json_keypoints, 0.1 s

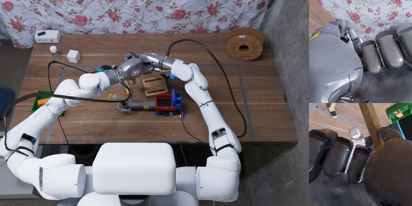R 589 73 228, -20 66 -72, -96 -29 -1, 12, tips -49 -153 231, -48 -175 232, -23 -145 131, -4 -146 130, 13 -153 123. L 585 76 331, 95 19 -24, 24 -95 18, 9, tips -54 163 214, -56 181 214, -29 158 121, -10 158 117, 5 162 110. Camera -166 -42 1252, 50 1 -87, 1 -100 0
{"right": {"points": [612.9, -6.1, 315.2, 604.6, 78.1, 228.6, 573.9, 68.7, 228.4], "thumb": [-48.9, -152.9, 231.2], "index": [-48.5, -174.7, 232.3], "middle": [-23.5, -145.0, 131.4], "ring": [-3.5, -146.0, 130.1], "little": [12.9, -153.0, 123.2]}, "left": {"points": [470.8, 52.7, 360.6, 588.3, 62.3, 333.9, 581.4, 89.6, 328.9], "thumb": [-53.8, 163.3, 213.6], "index": [-56.5, 181.2, 213.8], "middle": [-28.5, 157.9, 121.0], "ring": [-10.3, 158.1, 117.3], "little": [4.6, 162.3, 110.1]}}

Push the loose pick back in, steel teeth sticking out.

{"right": {"points": [612.7, -6.1, 315.1, 598.6, 76.3, 228.4, 579.5, 70.4, 228.2], "thumb": [-49.0, -152.8, 231.3], "index": [-48.4, -174.5, 232.2], "little": [12.9, -153.2, 123.1]}, "left": {"points": [471.2, 53.2, 353.6, 587.5, 67.5, 325.5, 582.6, 86.5, 322.0], "thumb": [-53.8, 163.2, 213.6], "ring": [-10.3, 158.2, 117.2]}}
